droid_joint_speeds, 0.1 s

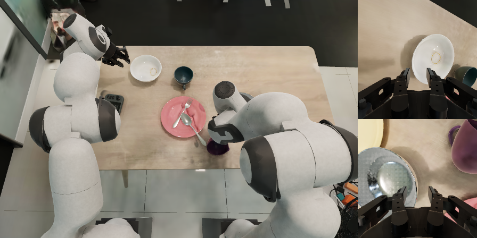R joints 17 20 -11 -137 -31 159 140, 510 -215 84, 11 -24 -97, -49 83 -26, 42. L joints 4 53 7 -70 -36 120 -33, 767 278 131, 10 -41 -90, 24 -87 43, 32. Camera 80 24 1094, 38 -1 -92, 1 -100 2

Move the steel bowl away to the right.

[0.00, 0.04, -0.02, 0.00, 0.00, 0.04, 0.00, 0.51, 0.00, 0.00, 0.00, 0.00, 0.00, 0.00, 0.00, 0.62]
